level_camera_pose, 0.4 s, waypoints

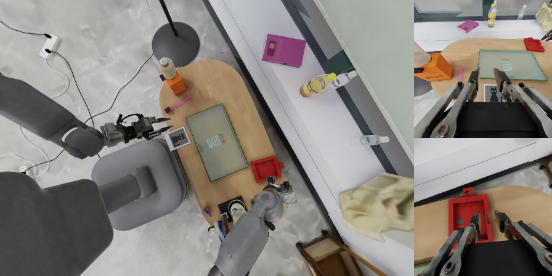R 357 788 -173, 46 88 12, 25 0 -97, 35. L -164 629 107, 75 57 32, 39 0 -92, 32. Camera 841, 0 100 6, 100 0 0
R589697207546588512525500403035 L459657277575557532539500408032

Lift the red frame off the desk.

R594705207546588512525500403036 L459657277575558532539500408032
